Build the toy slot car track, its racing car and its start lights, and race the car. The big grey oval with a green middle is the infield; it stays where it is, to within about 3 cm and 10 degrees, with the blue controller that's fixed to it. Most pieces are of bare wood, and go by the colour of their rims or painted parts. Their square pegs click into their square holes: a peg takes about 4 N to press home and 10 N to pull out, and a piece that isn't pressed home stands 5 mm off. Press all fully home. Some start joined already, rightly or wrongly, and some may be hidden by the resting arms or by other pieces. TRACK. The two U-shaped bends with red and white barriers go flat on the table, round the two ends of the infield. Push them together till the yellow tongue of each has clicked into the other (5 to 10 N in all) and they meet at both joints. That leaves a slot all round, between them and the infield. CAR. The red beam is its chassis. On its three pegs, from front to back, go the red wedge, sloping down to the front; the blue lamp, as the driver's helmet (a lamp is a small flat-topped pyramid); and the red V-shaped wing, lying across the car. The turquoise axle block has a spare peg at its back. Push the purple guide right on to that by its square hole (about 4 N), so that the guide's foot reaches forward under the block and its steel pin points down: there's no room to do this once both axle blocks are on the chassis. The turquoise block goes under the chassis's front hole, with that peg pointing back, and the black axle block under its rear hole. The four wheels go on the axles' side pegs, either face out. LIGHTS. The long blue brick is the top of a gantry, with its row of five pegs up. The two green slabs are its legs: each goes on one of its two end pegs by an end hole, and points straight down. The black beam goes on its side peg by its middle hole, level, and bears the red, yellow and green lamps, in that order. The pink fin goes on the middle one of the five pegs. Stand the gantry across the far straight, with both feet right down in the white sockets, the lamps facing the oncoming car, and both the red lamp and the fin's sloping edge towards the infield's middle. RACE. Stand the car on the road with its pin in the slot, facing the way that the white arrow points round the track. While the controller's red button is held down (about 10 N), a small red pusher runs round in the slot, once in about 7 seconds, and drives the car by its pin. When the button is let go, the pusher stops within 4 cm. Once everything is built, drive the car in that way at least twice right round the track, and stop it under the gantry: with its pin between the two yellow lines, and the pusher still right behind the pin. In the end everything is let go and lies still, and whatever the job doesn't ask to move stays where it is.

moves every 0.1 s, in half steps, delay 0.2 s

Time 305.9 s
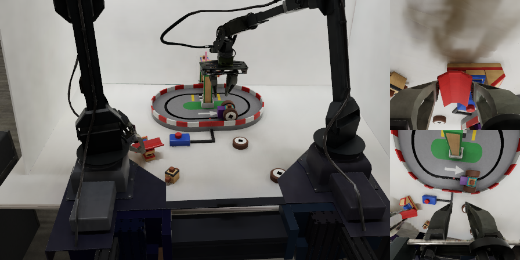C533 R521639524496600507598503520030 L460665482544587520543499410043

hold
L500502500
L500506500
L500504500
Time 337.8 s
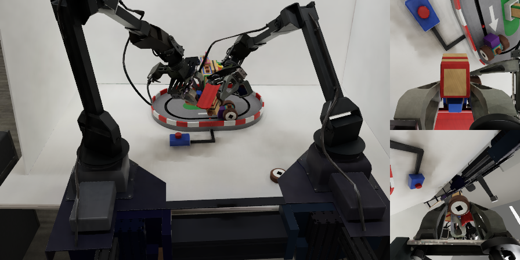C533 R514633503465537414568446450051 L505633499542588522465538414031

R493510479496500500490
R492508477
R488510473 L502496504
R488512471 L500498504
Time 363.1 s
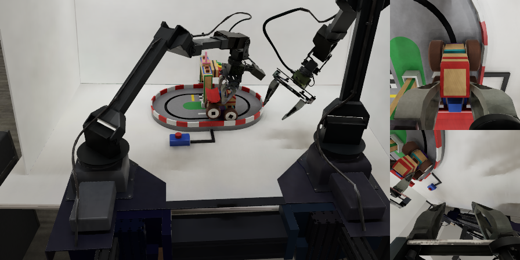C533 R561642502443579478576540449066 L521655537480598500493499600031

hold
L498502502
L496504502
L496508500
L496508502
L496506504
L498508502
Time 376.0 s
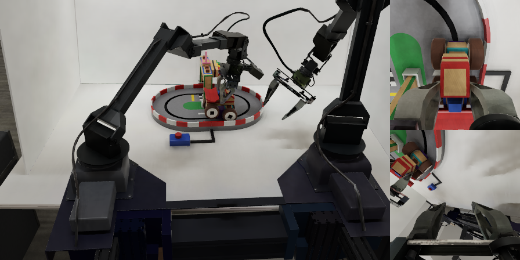C533 R561642502443579478576540449066 L520655538479598498491500600031

L498506498
L498504498
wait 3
L502502498
L504504494
L504504494
L504506496
L506506494
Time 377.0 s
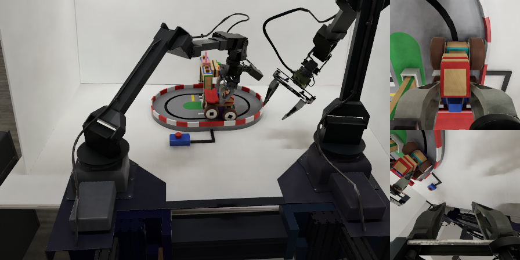C533 R561642502443579478576540449066 L519656538479598498491500600031

L504506494
L504508494
L502506496
L502510496
L502512496
L504512494
L506510494
L504512494
L504510494
L504512494
L502512494
L502512494
L504512494
L502494498
L498478500
L502478498500502502490
L510478499502504500490
L514484499
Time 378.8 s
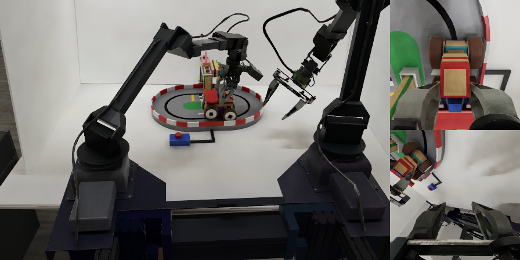C533 R561642502443579478576540449066 L519656537478597497491501600031

L512488499
L514492499
L514494499
L514494497
L512494499
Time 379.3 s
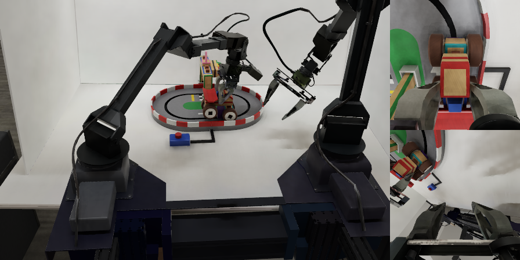C533 R561642502443579478576540449066 L518655537477597497491501600031

L510494497
L510494497
L510494497
L510492497
L506494498
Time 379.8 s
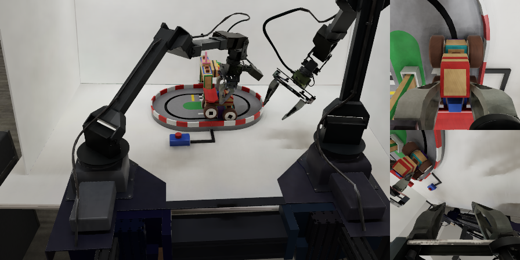C533 R561642502443579478576540449066 L519655537477597498492500600031

L504494502
L502494502
L500494502
L502496502
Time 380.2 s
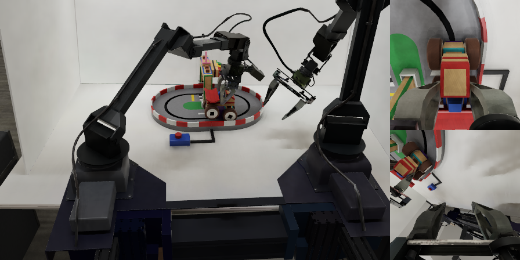C533 R561642502443579478576540449066 L520655537478597498492500600031

L500496502
L500496502
L502496502
L500496502
hold
L500498502
L500500504
L500502502500500502490
hold
L498508500
L498514500
L498518498
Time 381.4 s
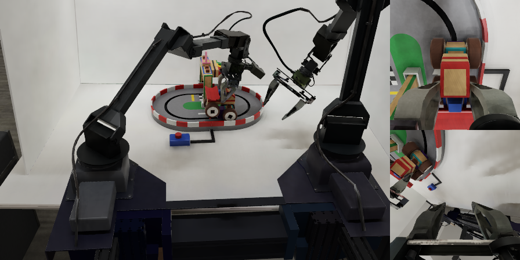C533 R561642502443579478576540449066 L520654538478598499492499600031

L496522498
L496524498
L496524498
L496526496
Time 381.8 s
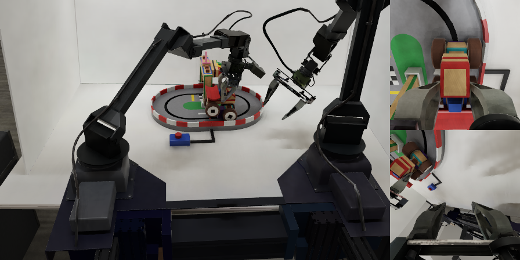C533 R561642502443579478576540449066 L520653538478598499492499600031

L494524496
L494522496
L496522494
L494522496
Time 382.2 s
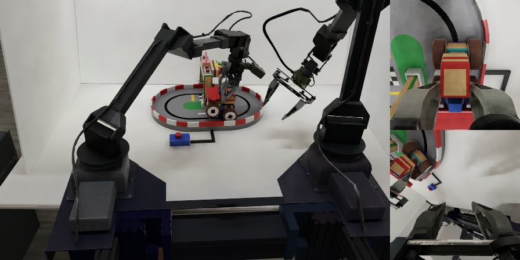C533 R561642502443579478576540449066 L521654538478598500492499600031

L496518496
L498512496
L498504498
L500504498
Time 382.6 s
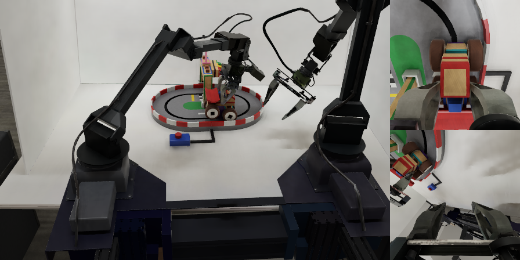C533 R561642502443579478576540449066 L520656538477597499492500600031

hold
hold
hold
hold
hold
L498504498
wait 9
L500500498
L500496498
L498500496
hold
L498498496
L498498496
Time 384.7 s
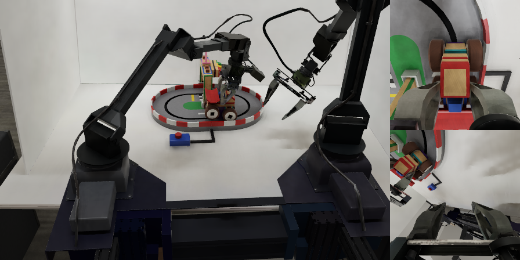C533 R561642502443579478576540449066 L520656538477597499493500600031

L502492498
L504488498
L502488500
L504488500
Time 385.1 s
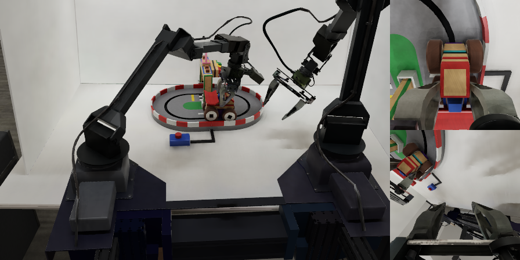C533 R561642502443579478576540449066 L519658537476597498493501600031

L504488502
L504490502
L504490502
L504490502
L504490502
L504490502
L504490502
L504490502
L504490502
L502492502
L502494502
L502496502
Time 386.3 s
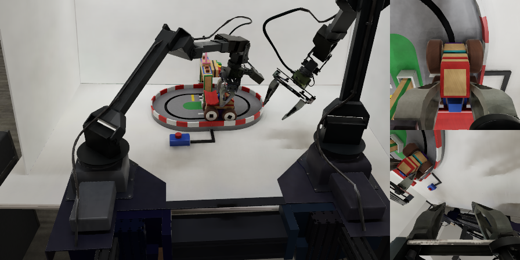C533 R561642502443579478576540449066 L519657537476597498493500600031

hold
L502496502
hold
hold
L502496502
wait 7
L500504500
L500506502
L498512500
L496516498
L496518496
L492522493
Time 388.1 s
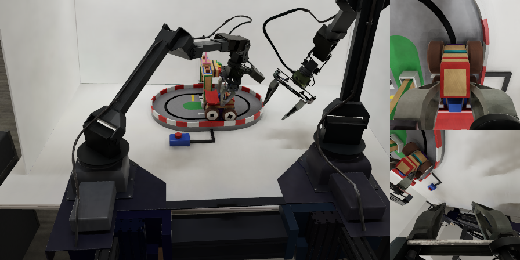C533 R561642502443579478576540449066 L520657537478597499493499600031

L493524491
L491526491496500504490
L491526491496500506490
L492526493496500504490
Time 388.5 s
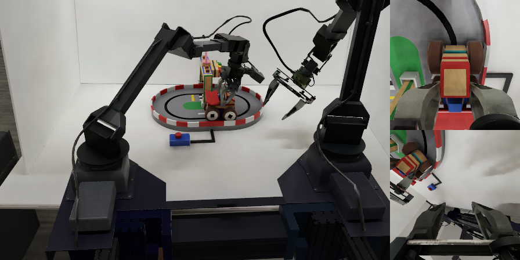C533 R561642502443579478576540449066 L520658537478598500493499600031

L491526491496500506490
L493526491496500506490
L492526493496500504490
L493526491496500504490
L492524493
L492524493496500504490
L492522493496500504490
L492522493496500504490
L494516494
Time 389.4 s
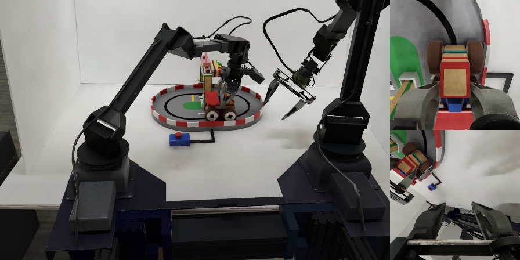C533 R561642502443579478576540449066 L520658537478597500493499600031

L494514496
L494514496
L492518495
L494520496
L495524492
L494524494
L495526492
L494526494
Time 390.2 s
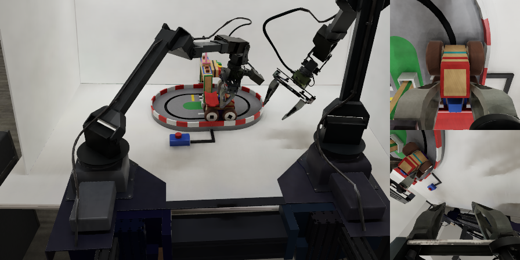C533 R561642502443579478576540449066 L520659537477597500493499600031

L492526493
L495526492
L494526494
L495526492
L494524494
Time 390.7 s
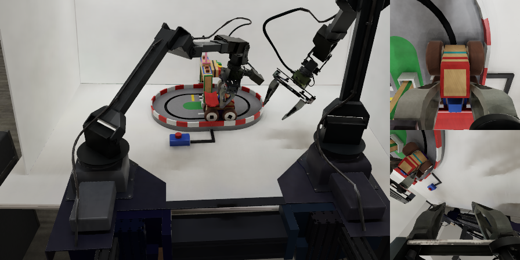C533 R561642502443579478576540449066 L520659537478597500493499600031

L495526492
L494524494
L498512496
L500500500500500500490
L498500502500500500518
L500504500500500500518
L500502500500500500516
hold
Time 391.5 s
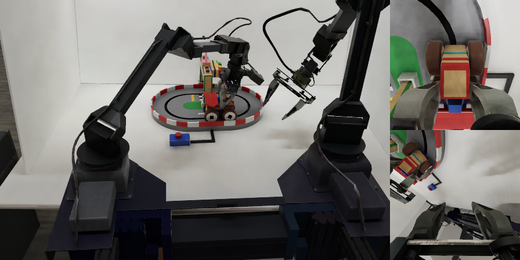C533 R561642502443579478576540449066 L520659537477597500493499600039

hold
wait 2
L504482500
L512462497
L520440501
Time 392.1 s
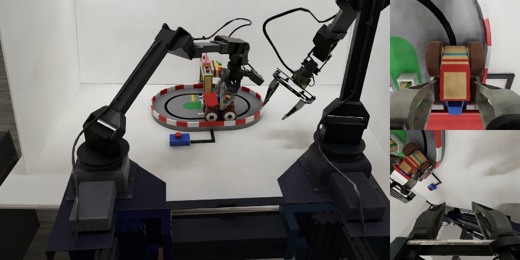C533 R561642502443579478576540449066 L519659537477597499493499600048

L528426500
L522414498
L514410497500504496500
L489420491501504490460
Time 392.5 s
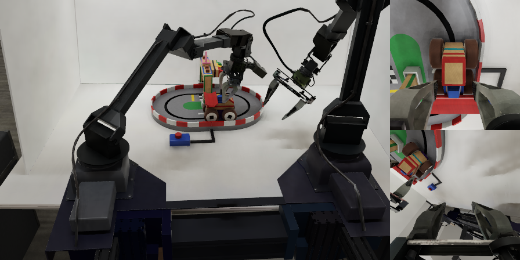C533 R561642502443579478576540449066 L521651537476597499492500600048

L467430486501504484460
L449448478503504482466
L433466477503502482485
L428488465501500482500
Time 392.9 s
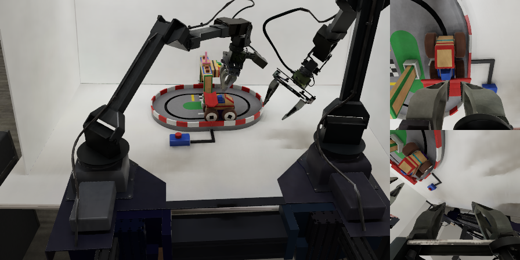C533 R561642502443579478576540449066 L519642533480598497495502600007

L427498455501500482500
L424508444503500484500
L420516438503500484500
L419530430503498484500
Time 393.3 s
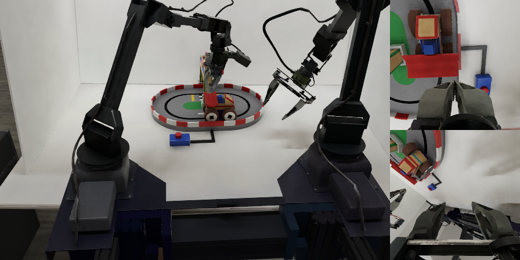C533 R561642502443579478576540449066 L507642525488599497496502600000

L415542426503496484500
L423554428503496486500
L429562433505496488500
L450564450505496492500
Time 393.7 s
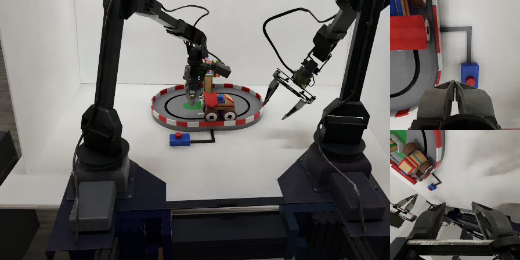C533 R561642502443579478576540449066 L491650511498600499495501600000

L466564465502496494500
L483554481
L489548491
L492534493
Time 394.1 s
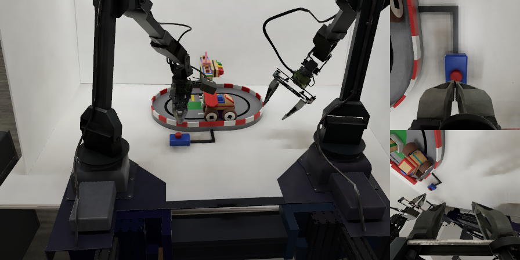C533 R561642502443579478576540449066 L485659505501600501493499600000

L494518498
L494512498
L494510498
L494510498
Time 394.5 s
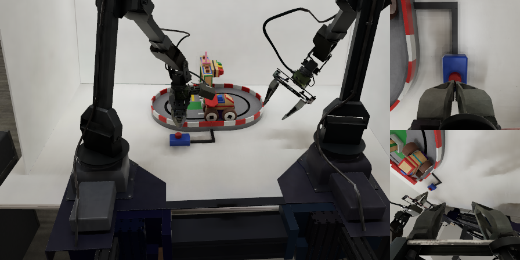C533 R561642502443579478576540449066 L485663504502600502493498600000

L494508496
L494506496
L496504498
hold
hold
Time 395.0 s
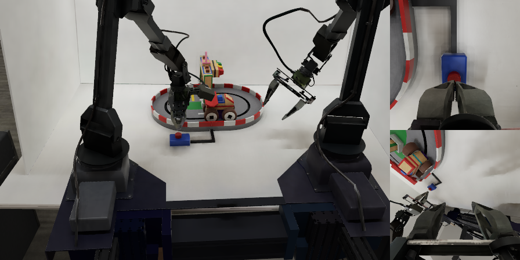C533 R561642502443579478576540449066 L484663504502600501492499600000

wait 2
L502506502
L502510502
L502514502
L502514502
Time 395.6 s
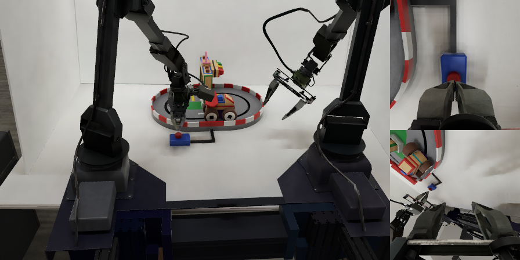C533 R561642502443579478576540449066 L484664504502600500492500600000

L502514500
L502516500
L500514502
L500514500
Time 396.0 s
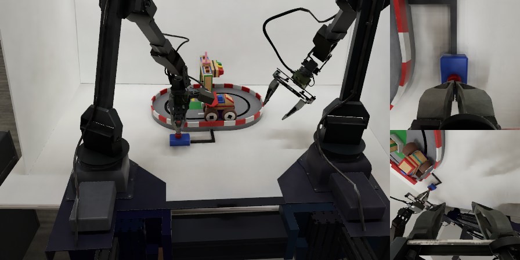C533 R561642502443579478576540449066 L484667504502600500492500600000

L498516496
L497516492
L497512492
L496512494
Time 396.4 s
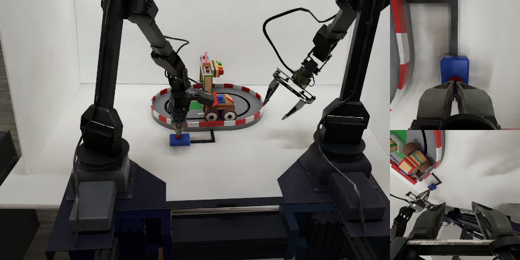C533 R561642502443579478576540449066 L484669504502600501492499600000

L498510496
L498510496
L496510494
L496510494
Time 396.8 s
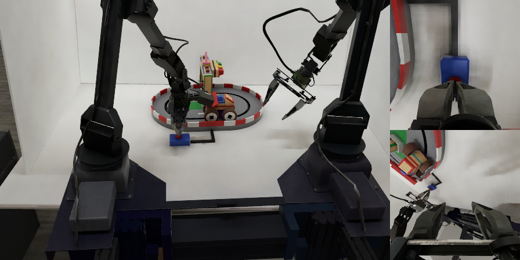C533 R561642502443579478576540449066 L484669504502600502492498600000

L496510494
L498510494
L498510496
L498510496
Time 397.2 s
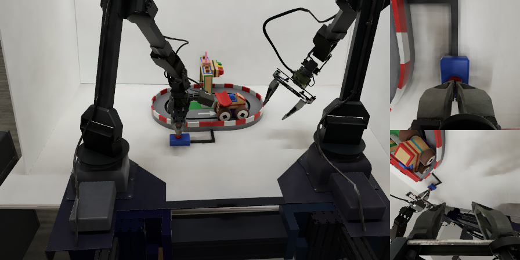C533 R561642502443579478576540449066 L484669504502600502492498600000

L496510494
L496510494
L498510494
L498510494
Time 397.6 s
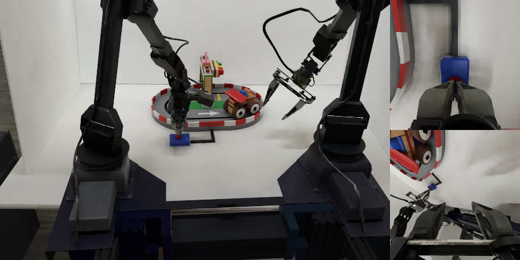C533 R561642502443579478576540449066 L484669504502600502492498600000

L496510494
L496510494
L496510494
L498510496
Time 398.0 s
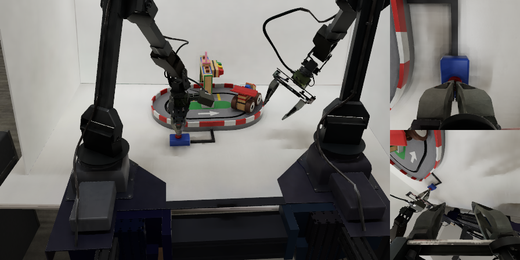C533 R561642502443579478576540449066 L484669504502600502492498600000

L496510494
L496510494
L496510494
L496510494
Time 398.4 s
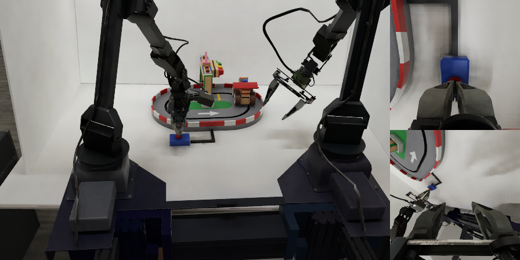C533 R561642502443579478576540449066 L484669504502600502492498600000

L496510494
L498510496
L496510494
L496510494
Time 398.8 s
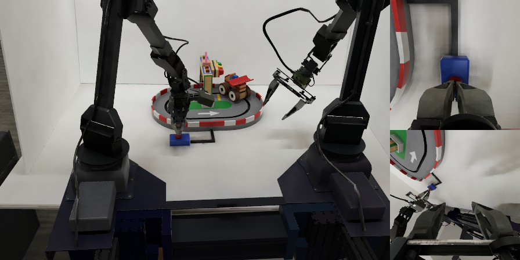C533 R561642502443579478576540449066 L484669504502600502492498600000

L496510494
L496510494
L498510496
L498510496
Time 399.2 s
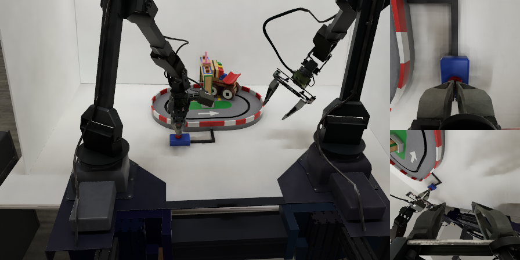C533 R561642502443579478576540449066 L484669504502600502492498600000

L498510496
L496510494
L498510494
L496510494
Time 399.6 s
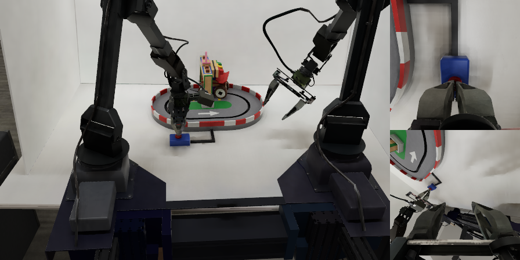C533 R561642502443579478576540449066 L484669504502600502492498600000

L498510496
L496510494
L496510494
L496510494
L496510494
L498510496
L496510494
L496510494
L496510494
L498510496
L496510494
L496510494
L498510496
L498510496
L496510494
L496510494
L496510494
L496510494
L498510496
L498510496
L496510494
L496510494
L496510494
L496510494
L498510496
L496510494
L498510496
L498510496
L496510494
L496510494
L498508496
L496510494
L496510494
L496510494
L498510496
L496510494
L496510494
L496510494
L498510496
L496510494
L496510494
L496510494
L498510494
L496510494
L498510496
L498510496
L496510494
L497510492
L498510494
L498510496
L496510494
L496510494
L496510494
L498510496
L496510494
L496510494
L496510494
L496510494
L498508496
L498510496
L496510494
L496510494
L496510494
L496510494
L496510494
L496510494
L496510496
L496510494
L498510494
L496510494
L498510496
L496510494
L496510494
L496510494
L496510494
L498510496
L496510494
L496510494
L498510496
L498510496
L496510494
L496510494
L498510496
L498510496
L496510494
L496510494
L496510494
L496510494
L498510496
L496510494
L496510494
L498510496
L496510494
L496510494
L496510494
L496510494
L496510494
L498510496
L496510494
L498510494
L496510494
L496510494
L496510494
L496510494
L496510494
L496510494
L498510496
L496510494
L498510496
L496510494
L496510494
L498510494
L496510494
L496510494
L496510496
L498510496
L496510494
L496510494
L496510494
L498510496
L496510494
L496510494
L498510496
L496510494
L496510494
L498510494
L498510496
L496508496
L497510492
L496510494
L496510494
L500484500
L502458502
L502432502
L503412508
L507410511
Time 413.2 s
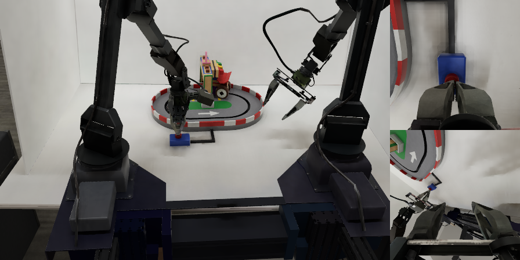C533 R561642502443579478576540449066 L483666503501600499492501600000

L507412511
L505426508
L507436509
L507458509
